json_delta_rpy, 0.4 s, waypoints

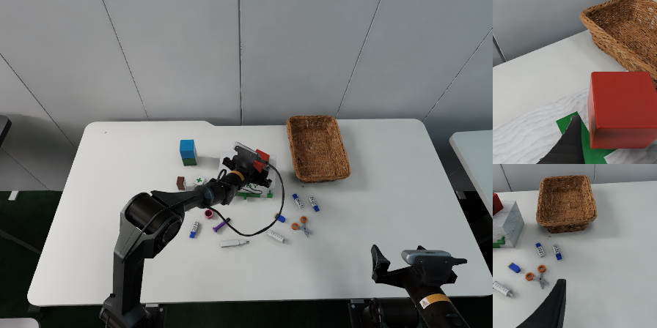R 111 -311 286, 87 0 -50, -3 -100 -5, 98. L 449 -10 139, 71 -48 -51, -56 -83 0, 74. Camera -89 43 963, 55 -2 -84, -2 -100 1

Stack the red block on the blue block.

{"right": {"position": {"x": 0.0, "y": -0.1, "z": 0.1}}, "left": {"position": {"x": 20.8, "y": -9.2, "z": -12.1}, "rotation": {"roll": -0.6, "pitch": -0.6, "yaw": 0.3}}}
